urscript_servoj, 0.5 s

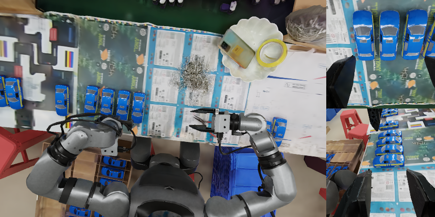R joints -51 -73 52 -6 67 1 62, 231 -59 197, -12 94 -32, 99 7 -14, 39. L joints -93 93 -82 -22 1 -51 -77, 188 184 157, -1 2 -100, 0 100 2, 79. Camera 363 53 804, -18 -2 -98, 12 -99 0
servoj([-0.8821, -1.2746, 0.9114, -0.1092, 1.1742, 0.0227, 1.0848]) # right
rq_move(129) # right
servoj([-1.6229, 1.6240, -1.4374, -0.3926, 0.0099, -0.8966, -1.3522]) # left
rq_move(3) # left

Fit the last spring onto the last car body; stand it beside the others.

rq_move(126) # right
servoj([-1.6250, 1.6279, -1.4290, -0.3874, -0.0059, -0.8973, -1.3548]) # left
rq_move(1) # left
